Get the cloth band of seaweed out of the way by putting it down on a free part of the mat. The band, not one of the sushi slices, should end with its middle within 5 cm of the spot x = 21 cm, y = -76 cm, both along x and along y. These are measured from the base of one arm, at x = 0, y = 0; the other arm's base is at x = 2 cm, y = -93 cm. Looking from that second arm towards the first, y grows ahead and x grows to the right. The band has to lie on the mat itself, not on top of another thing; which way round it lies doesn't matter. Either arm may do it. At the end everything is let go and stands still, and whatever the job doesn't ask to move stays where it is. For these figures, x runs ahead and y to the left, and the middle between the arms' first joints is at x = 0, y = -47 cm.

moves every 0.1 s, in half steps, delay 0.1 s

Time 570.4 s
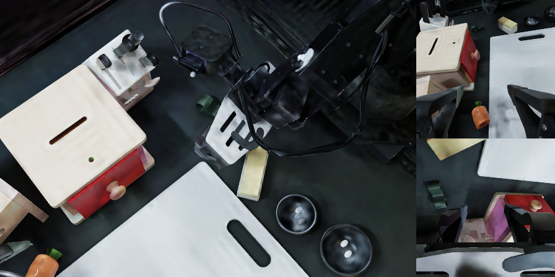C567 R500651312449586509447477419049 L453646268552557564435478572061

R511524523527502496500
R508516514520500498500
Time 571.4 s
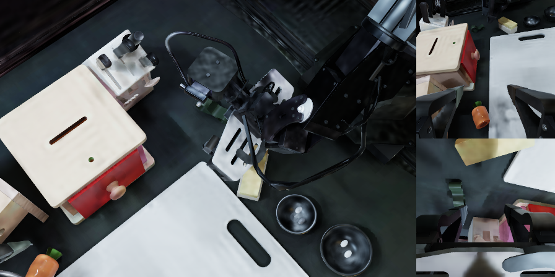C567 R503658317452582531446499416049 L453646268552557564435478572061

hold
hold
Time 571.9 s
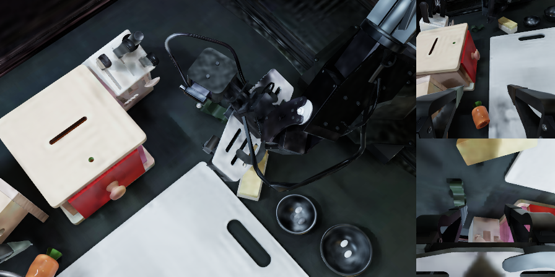C567 R503658317452582531446500416049 L453646268552557564435478572061

hold
hold
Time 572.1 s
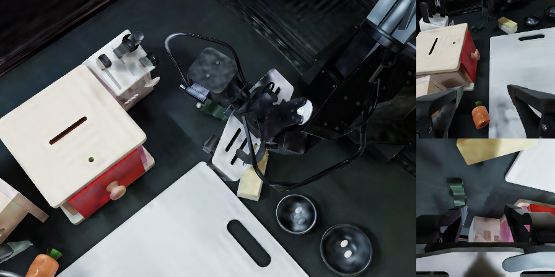C567 R503658317452582532445501416049 L453646268552557564435478572061

R504500504
R505500511
R508500514
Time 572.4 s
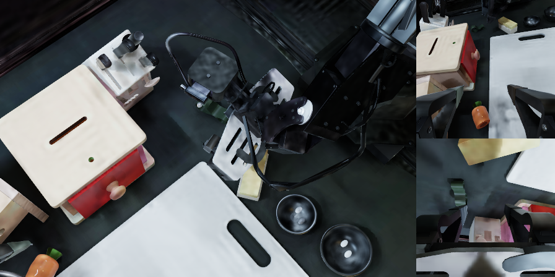C567 R503659318452582532445501416049 L453646268552557564435478572061

R507498516
R505498517
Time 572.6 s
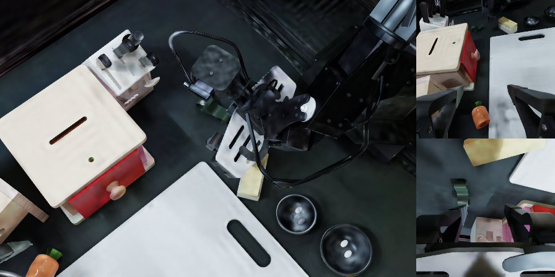C567 R504659319452582532446501416049 L453646268552557564435478572061

R502500514
R502500514
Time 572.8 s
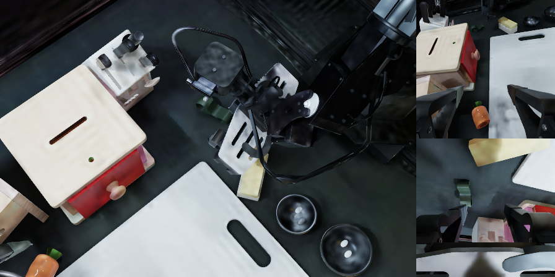C567 R505659320452582532446501416049 L453646268552557564435478572061

R502500517
R502500520
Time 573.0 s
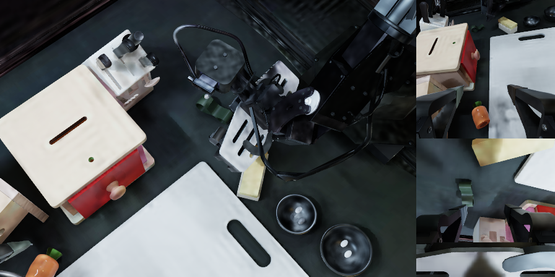C567 R505659321452582532446501416049 L453646268552557564435478572061

R504500521
R504500521
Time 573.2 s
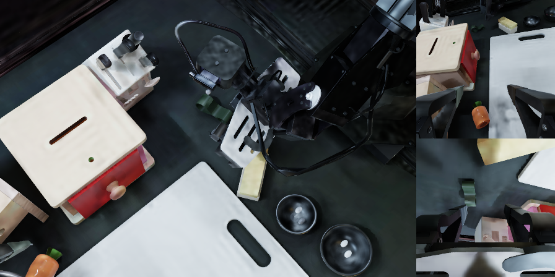C567 R505659322452582532446500416049 L453646268552557564435478572061

R502500520
R501502518
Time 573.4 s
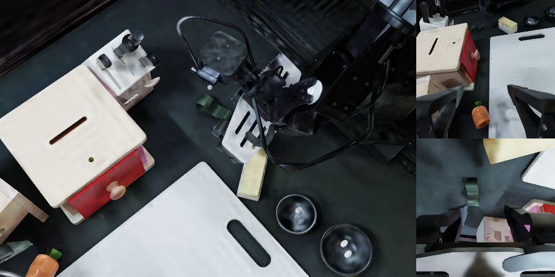C567 R506659323452582532446500416049 L453646268552557564435478572061

R502504520
R504504518
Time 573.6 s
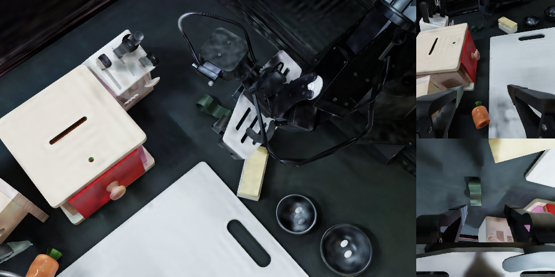C567 R506659325452582532446500416049 L453646268552557564435478572061

R504504518
R502508517
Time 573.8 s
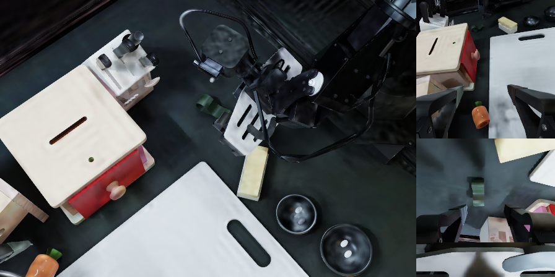C567 R507660326452582532446500416049 L453646268552557564435478572061

R501510513
R501514513500502500500
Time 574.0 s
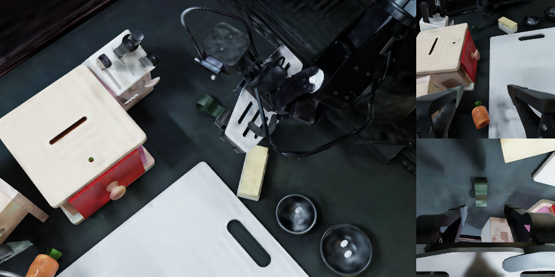C567 R507660327452582532446501416049 L453646268552557564435478572061

R503514511
R503514511
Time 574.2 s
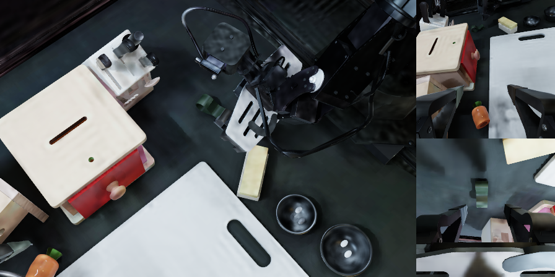C567 R507661328451582531446500416049 L453646268552557564435478572061

R501514510
R501518507
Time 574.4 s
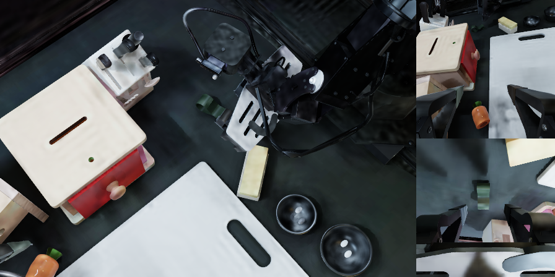C567 R507662328451582531446500416049 L453646268552557564435478572061

R501518507
R500518506
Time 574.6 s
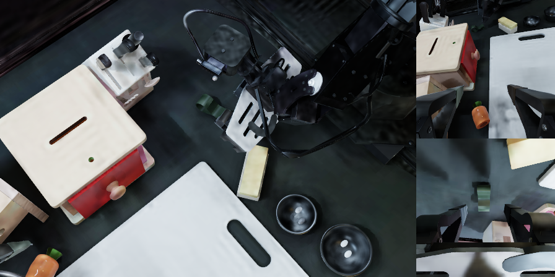C567 R507663328451582531446500416049 L453646268552557564435478572061

R500518506
R501518507
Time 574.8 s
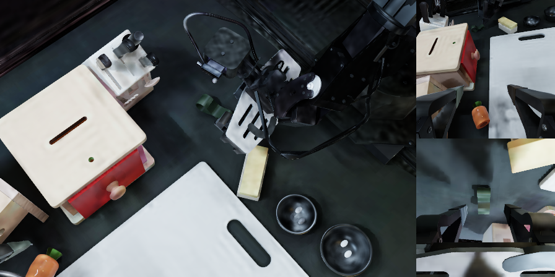C567 R507665328451582531446500416049 L453646268552557564435478572061

R501518504
R501514504
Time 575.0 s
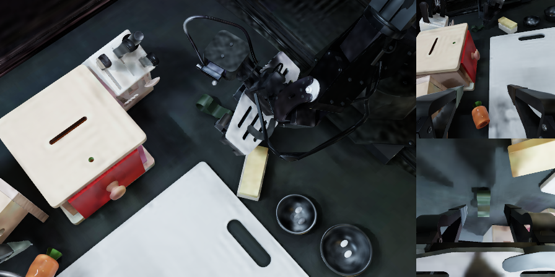C567 R507666328451582531446500416049 L453646268552557564435478572061

R501514504
R503516506
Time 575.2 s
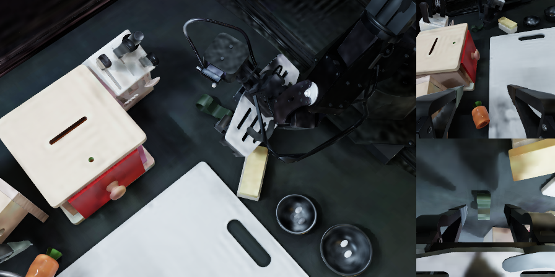C567 R507667328452582532446500416049 L453646268552557564435478572061

R501518504
R501518504
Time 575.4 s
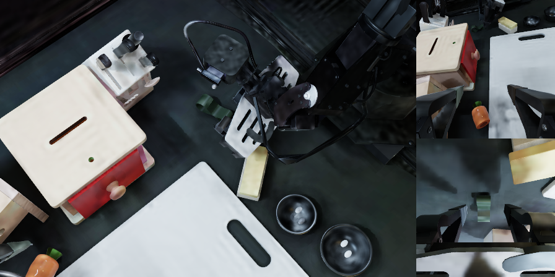C567 R507669328452582532445500416049 L453646268552557564435478572061

R503518506
R503518506
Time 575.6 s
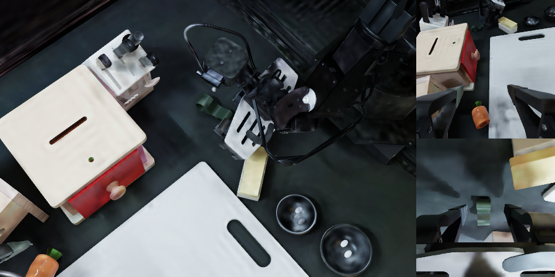C567 R507670328452582532446500416049 L453646268552557564435478572061

R503518506
R501518504
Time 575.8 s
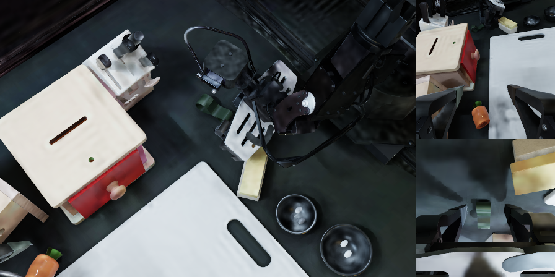C567 R507672328452582532446500416049 L453646268552557564435478572061

R503518506
R503518506
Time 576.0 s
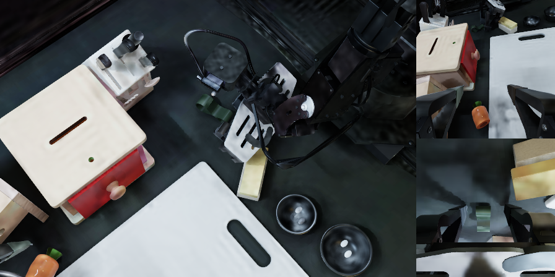C567 R507673328451581532446500416049 L453646268552557564435478572061

R500500500500500500500
R500500500500500500500
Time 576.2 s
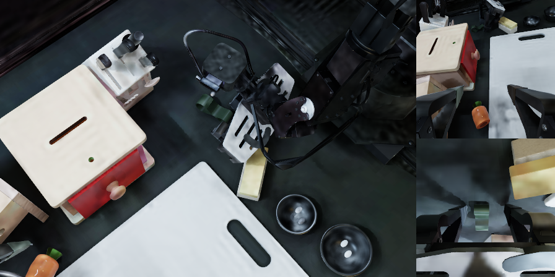C567 R506673328450580532446499416049 L453646268552557564435478572061

hold
hold
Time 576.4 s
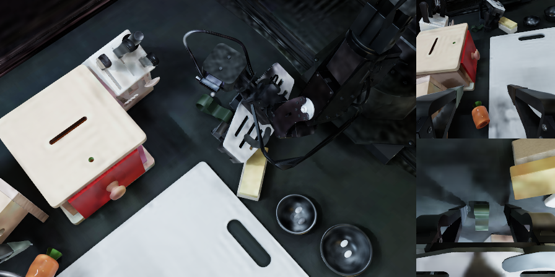C567 R506673328450580532446499416049 L453646268552557564435478572061

hold
R498502507500504497494
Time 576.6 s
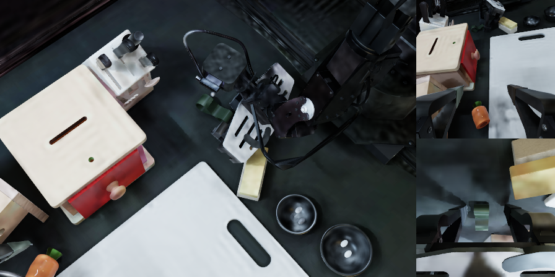C567 R506673328450580532446499416049 L453646268552557564435478572061

R497500511499504496494
R493498515499506496488
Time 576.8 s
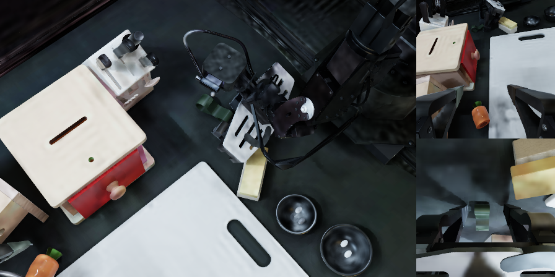C567 R506673329450581532446500416046 L453646268552557564435478572061

R493498515499506496488
R493498510500506497488
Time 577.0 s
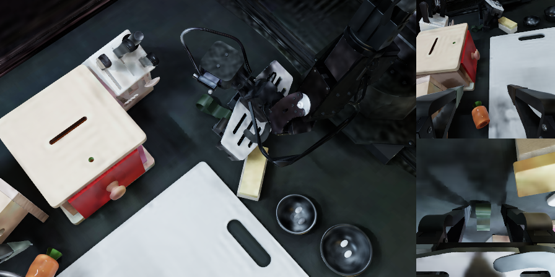C567 R505673330451581532446500416038 L453646268552557564435478572061

R496498507499504499488
R496498504500504500488
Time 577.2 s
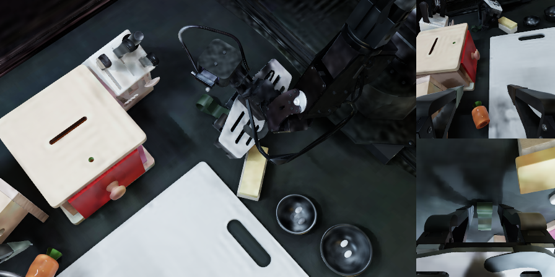C567 R505673330452582532445501417030 L453646268552557564435478572061

R496498504500502500488
R496498504500502500488
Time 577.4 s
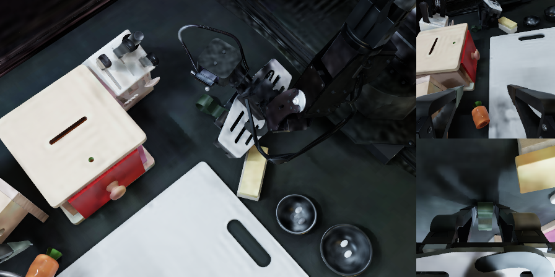C567 R505673330453582532444500417022 L453646268552557564435478572061

R497500503500502500489
R497498500500502500494
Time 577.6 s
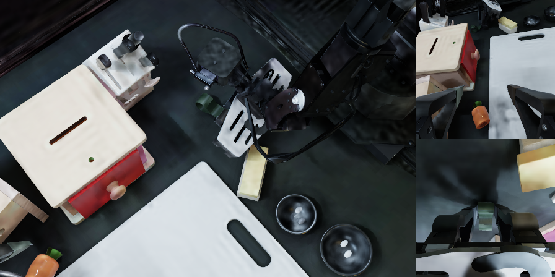C567 R505673331453582532444501417020 L453646268552557564435478572061

R496498498500500500494
R499498499500500500494
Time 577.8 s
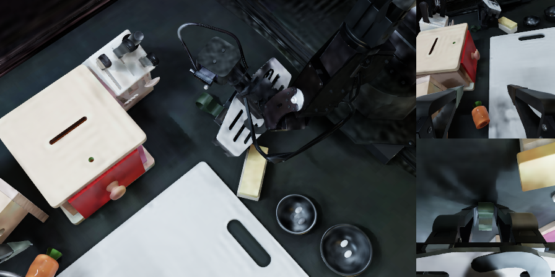C567 R505673331453582533444501417020 L453646268552557564435478572061

R499500499500500500504
hold
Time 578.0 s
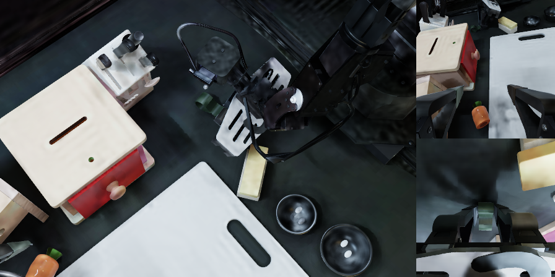C567 R505673331454582533443501418020 L453646268552557564435478572061

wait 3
R505470517
R510442534
R505440558500502503500
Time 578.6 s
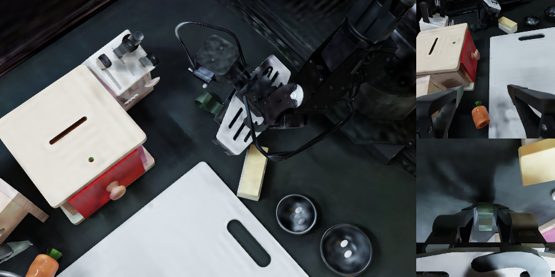C567 R505670332453582532445502416020 L453646268552557564435478572061

R505458575
R504478562
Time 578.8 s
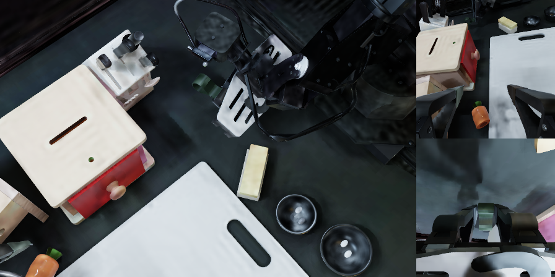C567 R504664336452582532445501416020 L453646268552557564435478572061

R497500555
R493518548
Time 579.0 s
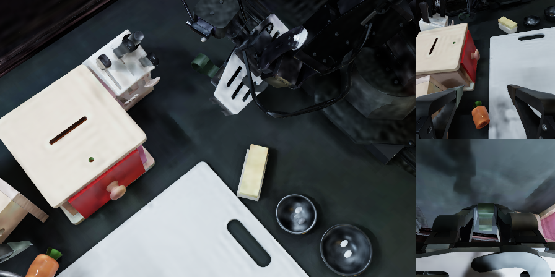C567 R504662342452581533444501417020 L453646268552557564435478572061

R492524549
R498520532
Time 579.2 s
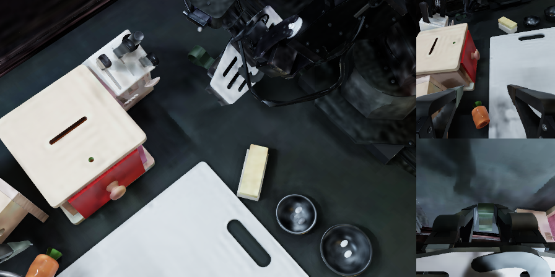C567 R502663347452581533444500417020 L453646268552557564435478572061

R504526513
R508530503
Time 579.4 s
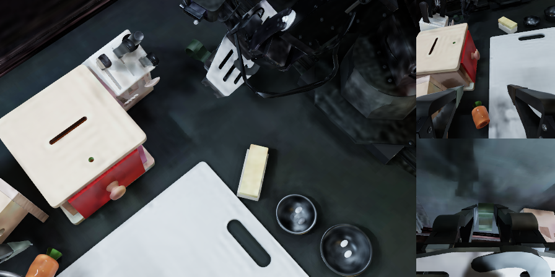C567 R501664349452581533443500418020 L453646268552557564435478573061

R508532500
R508528500
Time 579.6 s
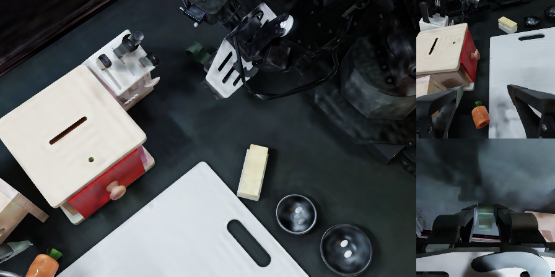C567 R501666349452581533443500418020 L453646268552557564435478573061

R508524500
R511524500
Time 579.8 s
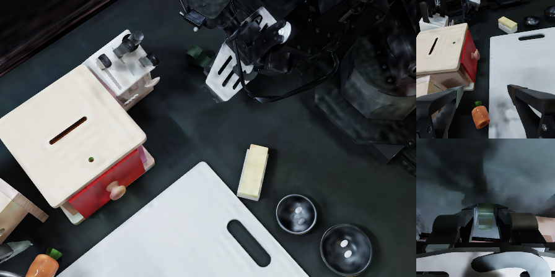C567 R501668349452581533444500417020 L453646268552557564435478573061

R511522500
R511524500
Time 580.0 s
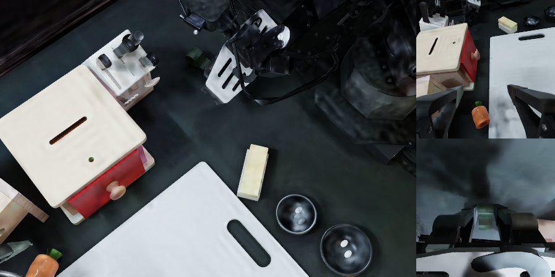C567 R501670349452581533444500417020 L453646268552557564435478573061

R510518499
R510512499
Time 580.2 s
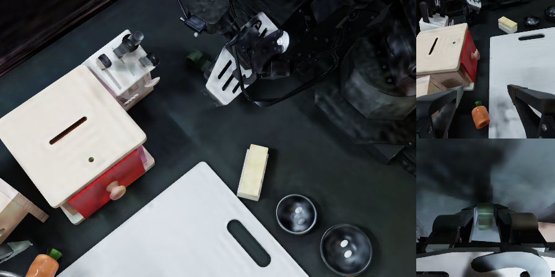C567 R501671349452581533444500417020 L453646268552557564435478573061

R511508500
R511508500
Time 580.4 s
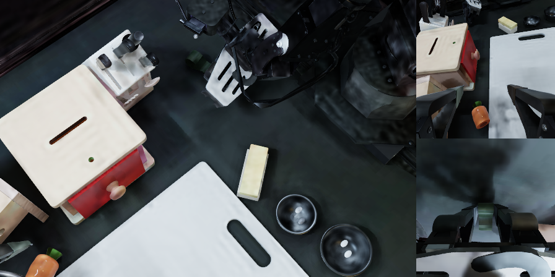C567 R501672349452581533444500417020 L453646268552557564435478573061

R511508500
R511506500
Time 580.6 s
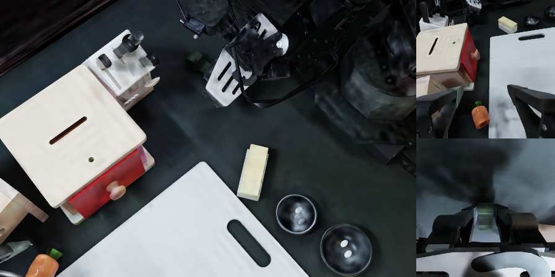C567 R501672349452581533444501417020 L453646268552557564435478573061

R508504500
R506502500
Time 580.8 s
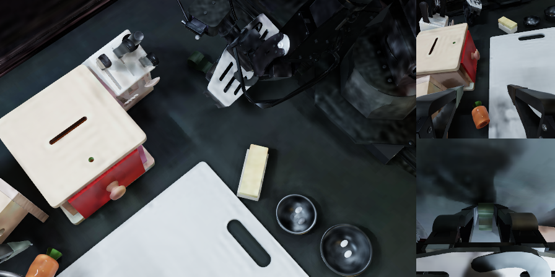C567 R502672349453582533444501417020 L453646268552557564435478573061

hold
hold
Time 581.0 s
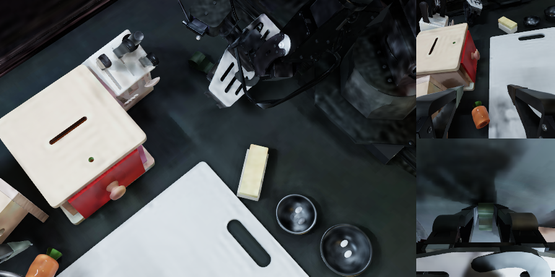C567 R502672349453582533444501417020 L453646268552557564435478573061

hold
hold
R500500500499500501514
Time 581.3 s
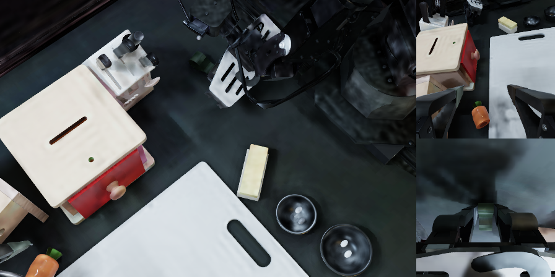C567 R503672349453582533444501417020 L453646268552557564435478573061

R497500500499500501509
R500500500500500500505
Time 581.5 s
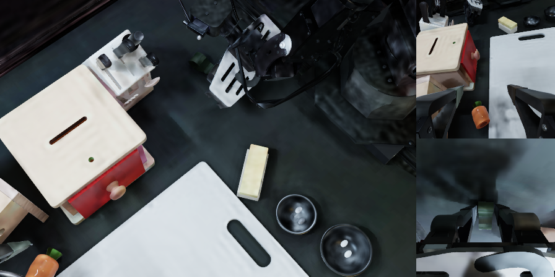C567 R503672349453582532444501417026 L453646268552557564435478573061

hold
hold
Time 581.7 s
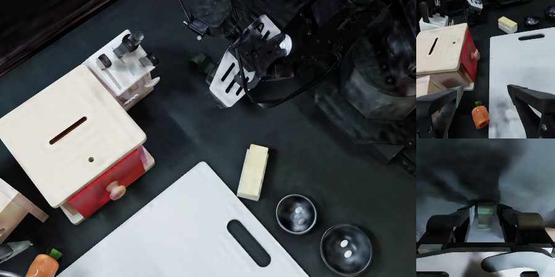C567 R503672349453582532444500417029 L453646268552557564435478573061

hold
hold
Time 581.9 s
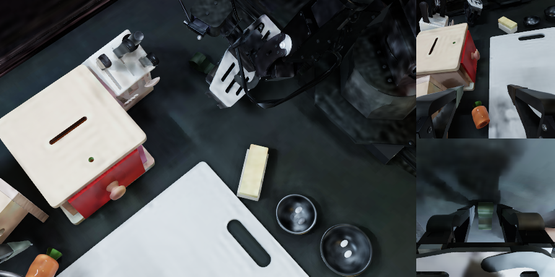C567 R503672349453582532444500417029 L453646268552557564435478573061

hold
R516472493
R517468492
R532448481
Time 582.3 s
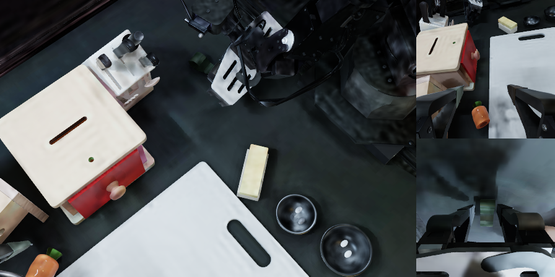C567 R504670349453582533444501417029 L453646268552557564435478573061

R550436489
R562424496
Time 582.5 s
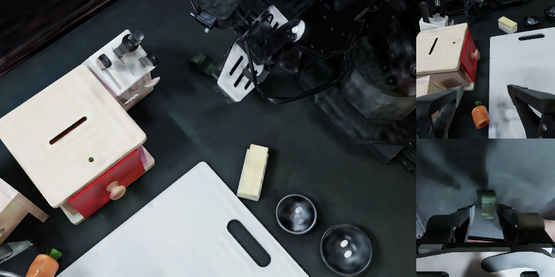C567 R506665349452581534445502416029 L453646268552557564435478573061

R565426516493504498500
R559426530493504498500
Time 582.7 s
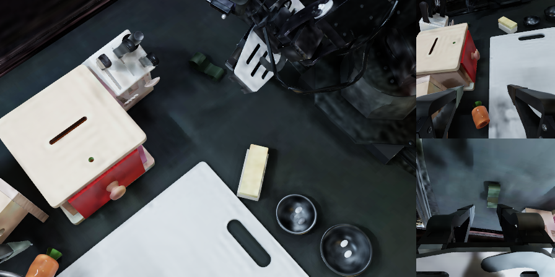C567 R511657349451581533446502416029 L453646268552557564435478573061

R535454525494506500500
R511478509494506503500
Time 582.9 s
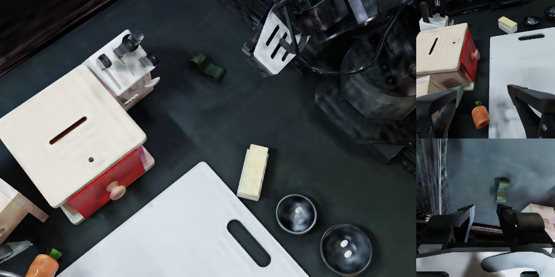C567 R517652352453582533446503416029 L453646268552557564435478573061

R493488496
R489490494
